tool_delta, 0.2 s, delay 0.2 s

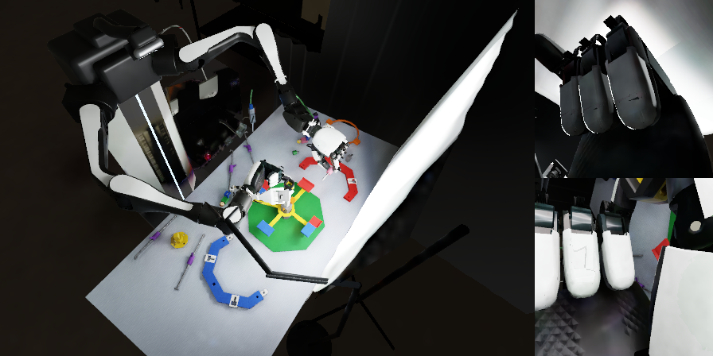R 69 789 478, 76 65 6, 7 1 -100, 31, tips 39 96 68, 40 40 73, 23 74 8, 39 72 -5, 53 72 -17. L 228 848 581, -4 77 -64, 65 -47 -60, 15, tips 31 -92 69, 31 -50 72, 20 -74 9, 32 -73 -5, 47 -73 -20. Camera 1024, 0 84 54, 100 0 0

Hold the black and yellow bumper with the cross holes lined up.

R499497501501501501469t500500500i500500500 L487510519535501501485t500499500i500500500r500500500
